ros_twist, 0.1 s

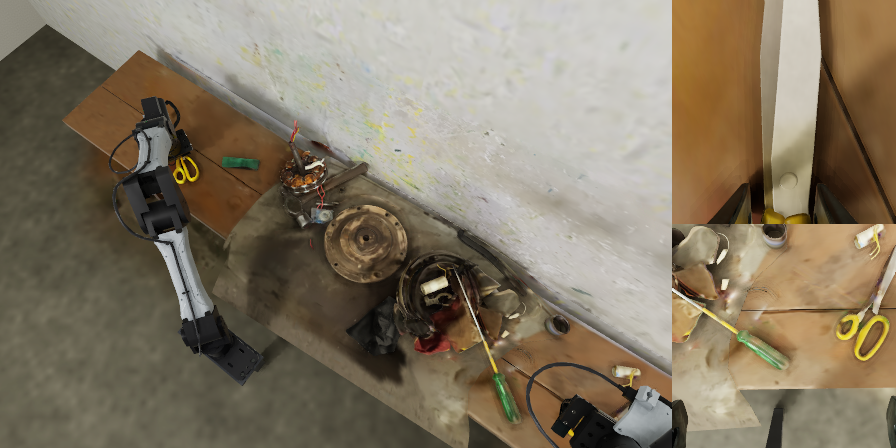R 277 -355 318, 46 1 -89, 1 -100 -1, 98. L 336 788 13, 17 35 -92, 90 -43 1, 32. Camera 55 1 1056, 33 24 -92, 58 -81 0

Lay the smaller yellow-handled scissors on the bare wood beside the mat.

right_twist: {linear: {x: 0.000, y: 0.000, z: 0.000}, angular: {x: 0.00, y: 0.00, z: 0.00}}
right_gripper: {position: 0.098}
left_twist: {linear: {x: -0.003, y: 0.002, z: -0.003}, angular: {x: 0.00, y: 0.00, z: 0.00}}
left_gripper: {position: 0.026}
